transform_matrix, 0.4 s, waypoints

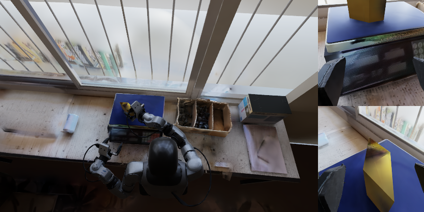R 361 205 220, 60 73 -32, 77 -63 -1, 80. L 166 282 170, 90 -35 -27, -35 -94 3, 80. Camera -94 26 1112, 47 1 -89, 2 -100 0
right matrix: 0.211 0.773 0.599 0.361 0.244 -0.635 0.733 0.205 0.947 -0.009 -0.322 0.220; gripper: 0.080
left matrix: 0.263 -0.351 0.899 0.166 -0.065 -0.936 -0.346 0.282 0.963 0.033 -0.269 0.170; gripper: 0.080

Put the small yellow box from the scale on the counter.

right matrix: 0.208 0.779 0.592 0.374 0.246 -0.627 0.739 0.224 0.947 -0.008 -0.322 0.178
left matrix: 0.262 -0.351 0.899 0.166 -0.065 -0.936 -0.346 0.282 0.963 0.032 -0.268 0.170
